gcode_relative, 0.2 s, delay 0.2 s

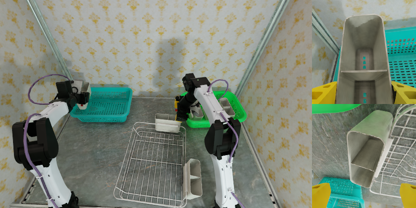R 462 -137 168, 12 38 -92, -99 0 -13, 77. L 564 420 192, 85 11 -51, 4 -99 -15, 51. Camera -100 -41 810, 70 2 -72, 3 -100 0

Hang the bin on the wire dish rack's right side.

T1 G91 G1 X-1.9 Y6.1 Z8.0 A-0.1 B-2.8 C3.0 S90.8
T2 G91 G1 X-11.7 Y-21.1 Z9.6 A2.6 B-1.3 C-1.7 S10.5
